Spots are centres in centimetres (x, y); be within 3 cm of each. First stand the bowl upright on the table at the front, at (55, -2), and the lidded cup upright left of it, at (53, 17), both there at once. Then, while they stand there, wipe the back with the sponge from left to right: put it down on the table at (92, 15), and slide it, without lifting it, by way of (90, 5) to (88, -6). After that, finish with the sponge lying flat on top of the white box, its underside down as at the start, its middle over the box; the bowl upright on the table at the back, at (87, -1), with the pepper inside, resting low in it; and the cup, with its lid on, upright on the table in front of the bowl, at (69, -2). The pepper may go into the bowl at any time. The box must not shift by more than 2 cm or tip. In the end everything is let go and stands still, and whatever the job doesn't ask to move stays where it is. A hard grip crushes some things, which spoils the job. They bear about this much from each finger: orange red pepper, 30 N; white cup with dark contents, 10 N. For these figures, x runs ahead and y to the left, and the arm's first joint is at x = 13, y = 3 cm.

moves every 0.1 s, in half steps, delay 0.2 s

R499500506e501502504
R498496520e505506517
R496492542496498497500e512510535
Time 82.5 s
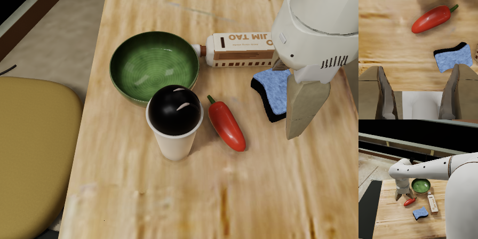C563 R540597309502600499499499400104e603478359

R496490564494498497500e520516553
R498488587494502497500e529522571
R500482606493502497500e541528583
R502478627488502498500e555532594
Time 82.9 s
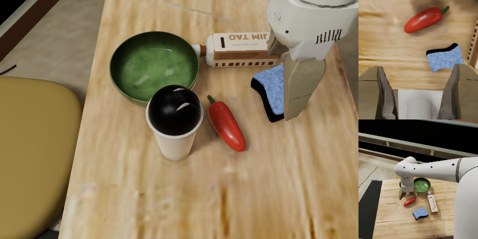C563 R539595318503600497502497400104e606480366

R508472642486504499500e570536601
R519468656486506499500e586540606
R529464666485508503500e601542603
R542460675483508505500e615544599
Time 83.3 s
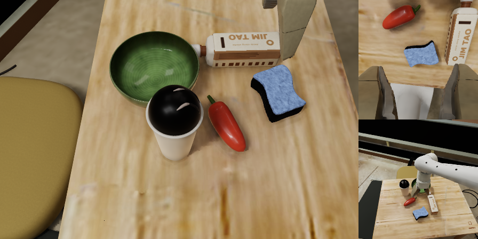C563 R540589341505599490504490401104e617486383

R557456682482510507500e629546592
R570456680482512511500e637546581
R584456677481512513500e644546566
R596458669483514513500e643544552
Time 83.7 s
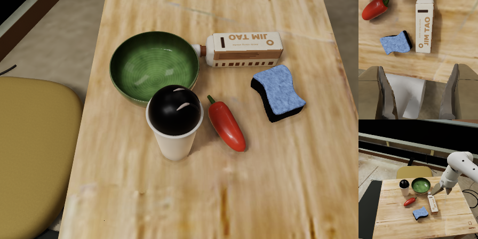C563 R548580374500598480503480402104e639494401

R603460656485514513500e637542538
R604464638487512514500e627538526
R598470616489512514500e613534515
R586476592491512513500e594528508
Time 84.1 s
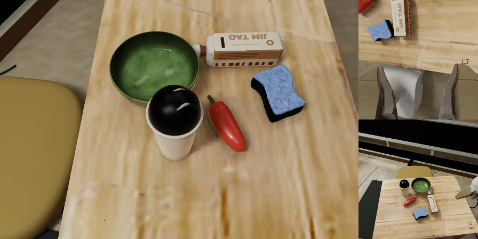C563 R566571405490595470500470405104e664502410

R568482568494508509500e573520502
R543490541497506506500e543512500
R519496516e520506500
R507500503
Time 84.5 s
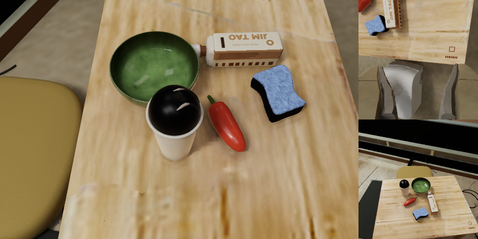C563 R581566421481592466498465406104e680506412

hold
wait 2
R489510496500496502500e493508505
R455536479498486510500e479528516
R410572450494474521500e456554530
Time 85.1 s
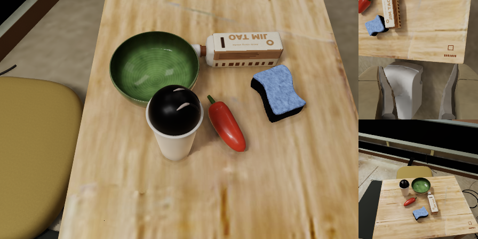C563 R582566422480592466497465406104e682508413

R372604413490464531500e433584540
R348624379487458538500e416608545
R335632342483452546500e401628540
R335630310482452552500e394644533
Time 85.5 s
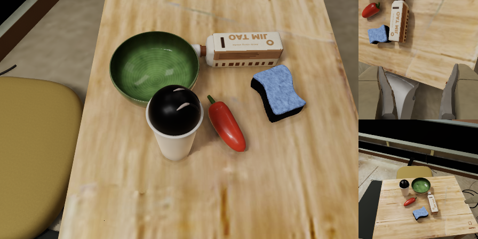C563 R563581412471586459522464409104e673520418

R346618283481454555500e393654518
R364600271481458557500e395658505
R387578271481466557500e404656490
R413554284480474553500e417646478
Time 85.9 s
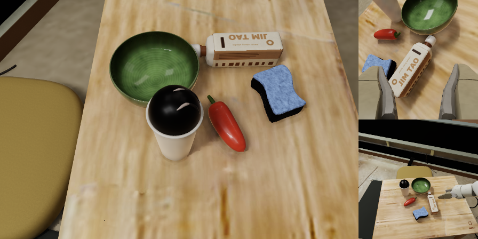C563 R529604376456566440562474426104e655546423

R437536307481480545500e430630470
R457522341483486537500e445610469
R472512381487492528500e461584472
R485508428491496517500e477550481
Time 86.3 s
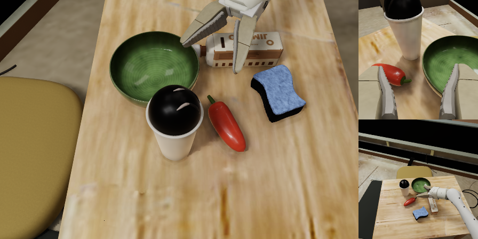C563 R512612337447540426580494440104e640572420

R496502467497498506500e489520492
R500500488
R501498494
R501500494
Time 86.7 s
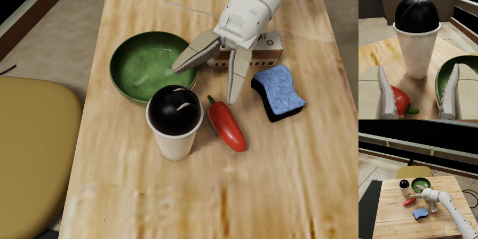C563 R509614325445531423581500442104e636582417

R501500494
R501500496
hold
hold
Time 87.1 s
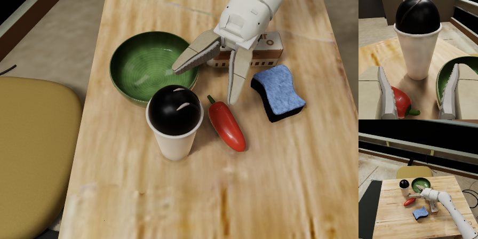C563 R509613325445531423581500442104e635582416

hold
R474514467e464512485
R429542403e403526455
R420550377e385530441
R459530415e430516462
R489510473
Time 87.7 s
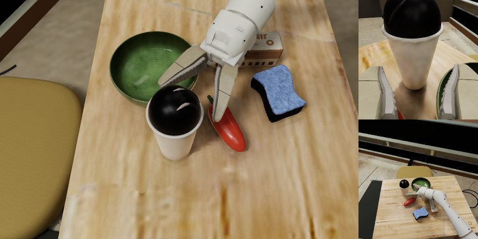C563 R500618315444531423581500441104e627585413

R495502503
R497502506
R497502506
R499502504
hold
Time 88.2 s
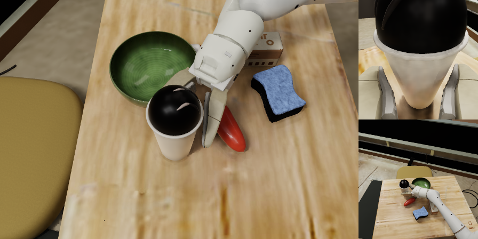C563 R497620308445531422582499442104e620586408

hold
R500500502500500500481
R500500500500500500481
R500500500500500500489
hold
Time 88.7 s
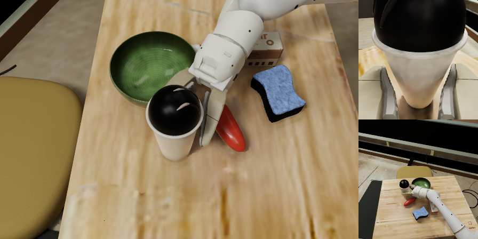C563 R497620308445531422582500442092e620586409

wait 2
R511488494500496502500e502496502
R543458478497484504500e510474512
R589422460499472504500e520444524
R629400453501462504500e530418534
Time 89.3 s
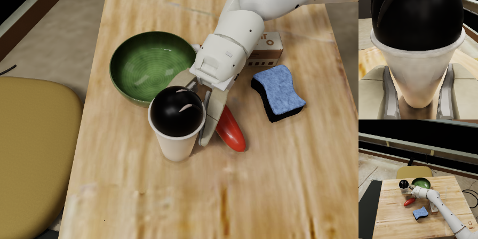C563 R499619306447530421583499444087e620585409

R659398455501456504500e542404536
R670414465504456503500e546402535
R666436475506460501500e547408529
R639456486506468499500e543422520
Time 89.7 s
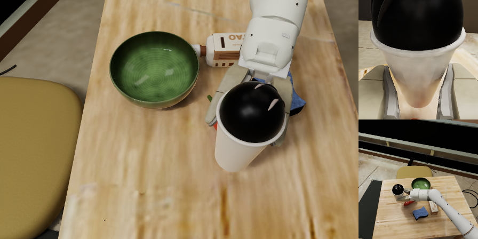C563 R527601296471528408595500470087e626571415

R589476494504482499500e530448512
R535488500502494498500e513476505
R508496501
hold
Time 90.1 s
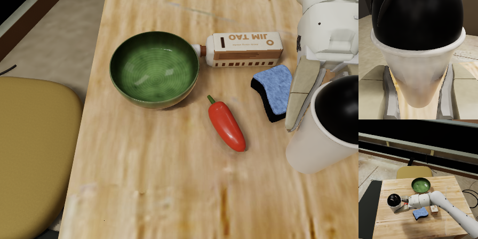C563 R551593292489530405599499488087e633559418

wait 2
R515534499502494500500e502530500
R549612491502486500500e508600500
R580670477498480500500e518658493
R581648473495482495500e521642488
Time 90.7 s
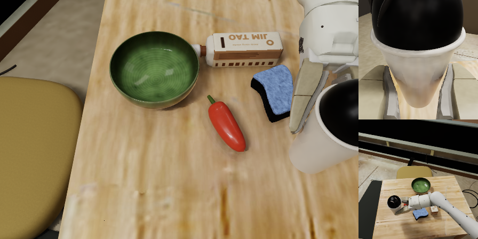C563 R553599292492532406600501492087e633562418

R545570480495492495500e512574492
R512516492
hold
hold
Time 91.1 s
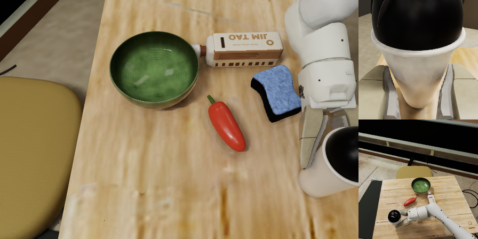C563 R565621289501531405600499501087e636582417

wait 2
R500500500500500500517
R500500500500500500517
R500500500500500500511
hold
